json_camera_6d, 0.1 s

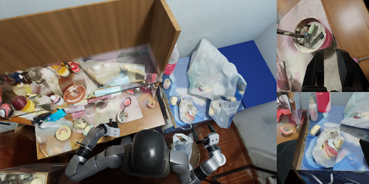R 328 184 887, -28 -81 52, 96 -26 11, 82. L -128 196 996, 51 -9 86, -8 99 15, 15. Camera 1081, 1 -30 -95
{"right": {"position": [0.328, 0.184, 0.887], "rotation": [-0.044, -0.532, -0.845, 0.960, -0.257, 0.112], "gripper": 0.082}, "left": {"position": [-0.128, 0.196, 0.996], "rotation": [0.858, 0.140, -0.495, -0.075, 0.986, 0.149], "gripper": 0.015}}

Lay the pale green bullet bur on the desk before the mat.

{"right": {"position": [0.328, 0.184, 0.887], "rotation": [-0.044, -0.532, -0.845, 0.960, -0.258, 0.112], "gripper": 0.082}, "left": {"position": [-0.117, 0.180, 0.994], "rotation": [0.865, 0.326, -0.382, -0.267, 0.943, 0.201], "gripper": 0.015}}
